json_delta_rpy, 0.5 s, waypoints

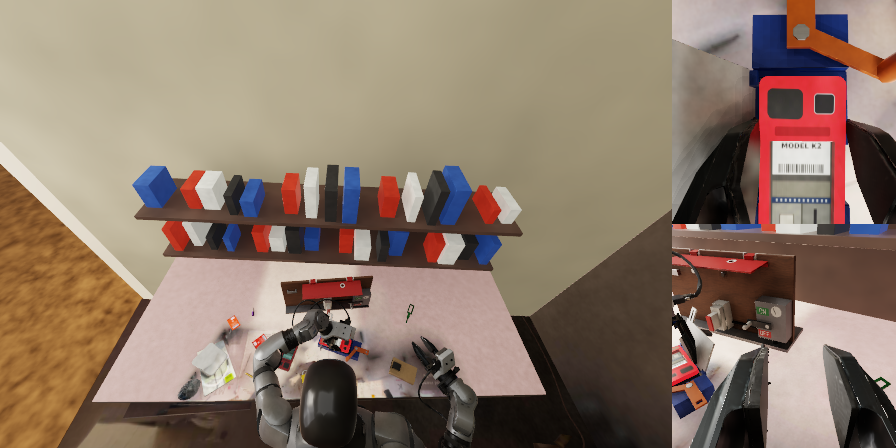R 237 -265 182, 84 54 -7, 54 -84 -1, 29. L 270 -23 40, -15 -55 -82, -96 27 0, 47. Camera -69 12 1021, 70 1 -72, 4 -100 3

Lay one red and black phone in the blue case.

{"right": {"position": {"x": 0.4, "y": -0.3, "z": 0.0}, "rotation": {"roll": 0.0, "pitch": 0.0, "yaw": -0.3}, "grip": 0.39}, "left": {"position": {"x": 1.9, "y": 0.6, "z": 1.5}, "rotation": {"roll": 0.3, "pitch": -0.4, "yaw": 0.0}, "grip": 0.45}}
